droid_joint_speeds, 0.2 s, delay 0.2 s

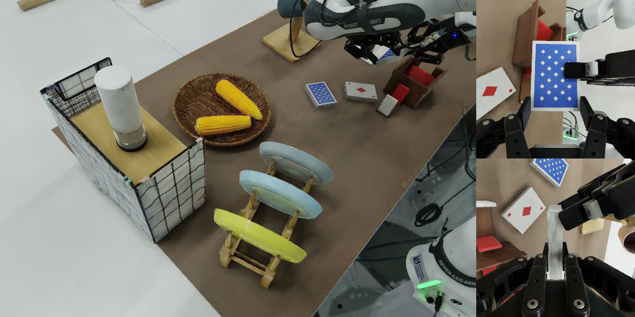R joints 13 -5 38 -131 -47 143 -3, 417 52 183, 64 1 -77, 77 1 64, 18. L joints -16 21 2 -97 -40 76 68, 440 99 172, -67 -48 -57, -64 -3 77, 66. Camera 246 960 732, 35 -45 -82, -72 -69 7

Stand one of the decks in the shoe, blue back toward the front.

[0.00, 0.00, 0.00, 0.00, 0.00, 0.00, 0.00, 1.00, 0.00, 0.00, 0.00, 0.00, 0.00, 0.00, 0.00, 0.00]
